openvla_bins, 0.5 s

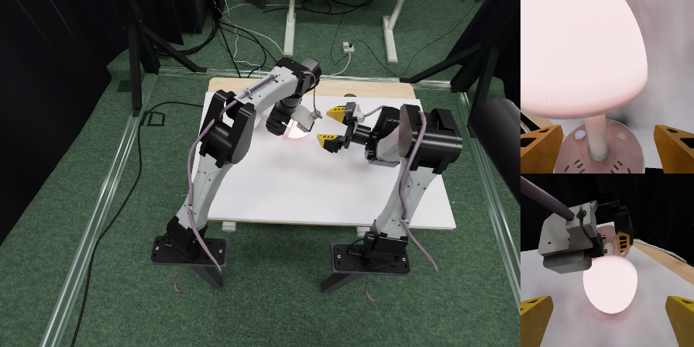R 204 -152 913, -92 -31 23, 39 -80 46, 94. L 66 -176 944, -12 24 96, -42 87 -26, 74. Camera 824, 0 -48 -88

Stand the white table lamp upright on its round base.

128 128 128 128 128 128 255 128 127 127 129 127 127 204
